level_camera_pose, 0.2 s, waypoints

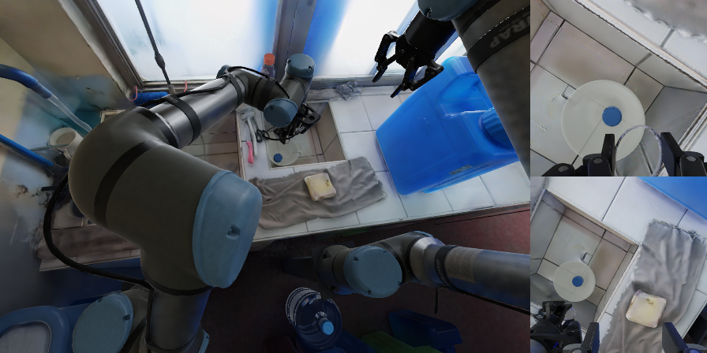R 332 366 407, 0 100 0, 61 0 -79, 55. L 141 686 450, 6 99 -8, -72 -1 -70, 41. Camera 1060, 8 92 38, 100 -8 0
R583592352500600500561500421055 L535672363506599492428499430041

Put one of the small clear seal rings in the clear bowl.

L536675363507599492429499429000
